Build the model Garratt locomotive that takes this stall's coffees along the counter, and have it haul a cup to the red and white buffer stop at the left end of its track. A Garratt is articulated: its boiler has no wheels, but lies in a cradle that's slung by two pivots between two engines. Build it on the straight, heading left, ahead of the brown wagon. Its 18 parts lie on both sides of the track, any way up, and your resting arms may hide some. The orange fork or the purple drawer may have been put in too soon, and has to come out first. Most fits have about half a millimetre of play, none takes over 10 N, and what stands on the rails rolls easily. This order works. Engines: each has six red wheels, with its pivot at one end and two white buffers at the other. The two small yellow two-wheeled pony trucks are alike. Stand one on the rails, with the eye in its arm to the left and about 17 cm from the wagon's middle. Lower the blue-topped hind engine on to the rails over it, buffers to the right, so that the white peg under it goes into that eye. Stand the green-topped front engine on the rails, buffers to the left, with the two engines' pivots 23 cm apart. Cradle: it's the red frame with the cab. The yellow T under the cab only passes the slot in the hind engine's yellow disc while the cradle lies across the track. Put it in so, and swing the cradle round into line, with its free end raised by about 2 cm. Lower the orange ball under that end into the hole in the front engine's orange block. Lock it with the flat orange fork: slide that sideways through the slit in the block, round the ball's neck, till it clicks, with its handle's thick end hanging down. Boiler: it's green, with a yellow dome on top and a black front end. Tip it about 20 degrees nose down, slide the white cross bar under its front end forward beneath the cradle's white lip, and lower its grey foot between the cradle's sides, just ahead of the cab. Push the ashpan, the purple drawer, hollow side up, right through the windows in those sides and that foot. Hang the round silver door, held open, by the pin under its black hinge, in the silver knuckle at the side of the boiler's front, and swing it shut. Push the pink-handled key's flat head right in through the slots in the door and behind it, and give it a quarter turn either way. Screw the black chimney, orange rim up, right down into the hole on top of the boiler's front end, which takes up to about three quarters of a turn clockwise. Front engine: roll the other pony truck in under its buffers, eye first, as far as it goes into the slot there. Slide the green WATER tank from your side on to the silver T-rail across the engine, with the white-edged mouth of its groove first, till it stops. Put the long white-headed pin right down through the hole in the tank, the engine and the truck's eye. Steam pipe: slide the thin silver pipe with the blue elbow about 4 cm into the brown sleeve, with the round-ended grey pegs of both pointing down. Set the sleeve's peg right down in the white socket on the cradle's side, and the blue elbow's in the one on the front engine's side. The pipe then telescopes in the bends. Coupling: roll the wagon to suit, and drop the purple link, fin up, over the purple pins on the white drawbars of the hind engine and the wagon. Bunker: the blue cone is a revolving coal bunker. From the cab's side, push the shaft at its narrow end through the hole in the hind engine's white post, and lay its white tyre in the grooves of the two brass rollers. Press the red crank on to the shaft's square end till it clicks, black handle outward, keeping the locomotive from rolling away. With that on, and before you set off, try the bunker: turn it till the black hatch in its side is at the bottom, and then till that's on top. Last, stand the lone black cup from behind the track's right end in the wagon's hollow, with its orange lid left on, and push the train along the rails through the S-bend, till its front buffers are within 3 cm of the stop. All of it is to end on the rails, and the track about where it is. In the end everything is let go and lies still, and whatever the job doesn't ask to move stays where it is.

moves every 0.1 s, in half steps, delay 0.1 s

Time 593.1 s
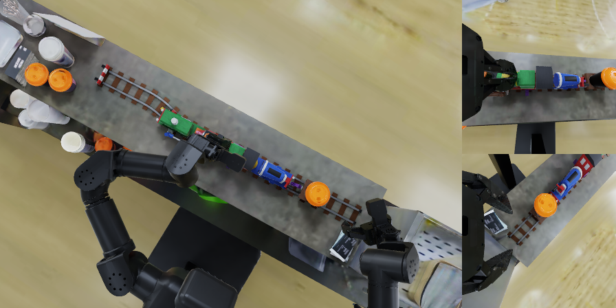C585 R610821224493597525596500527094e586742137 L496824287529595509454521414002e402764262

L475500511
L472500513
L470500515
L470502515
L474502513
